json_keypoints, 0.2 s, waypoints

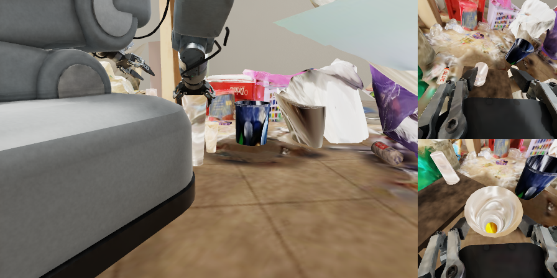R 273 -68 202, 63 42 -65, 55 -84 0, 86. L 324 184 293, 79 -27 -56, -15 -96 25, 71. Camera -476 -579 323, 83 50 -25, 52 -85 0
{"right": {"points": [197.3, -118.5, 279.9, 244.5, -24.3, 201.9, 302.4, -112.5, 201.8]}, "left": {"points": [229.9, 216.3, 359.7, 317.7, 140.9, 304.5, 331.0, 227.7, 281.6]}}

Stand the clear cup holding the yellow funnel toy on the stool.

{"right": {"points": [197.3, -119.3, 291.3, 245.3, -26.2, 213.2, 301.7, -112.4, 213.1]}, "left": {"points": [234.8, 211.9, 372.6, 319.6, 118.7, 331.1, 335.1, 221.6, 286.2]}}
